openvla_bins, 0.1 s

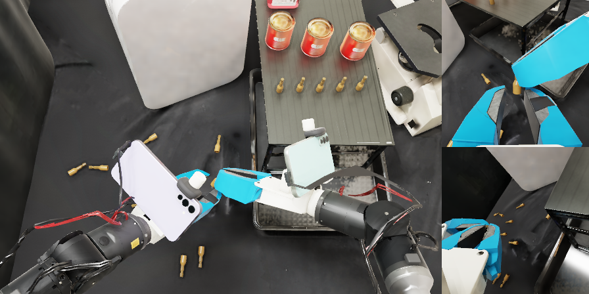R 6 54 747, -77 -23 60, 63 -12 76, 6. L -20 73 761, 54 -24 81, 67 71 -24, 25. Camera 886, 2 -40 -92

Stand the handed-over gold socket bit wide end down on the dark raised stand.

130 127 128 129 129 129 0 127 130 127 127 128 129 47
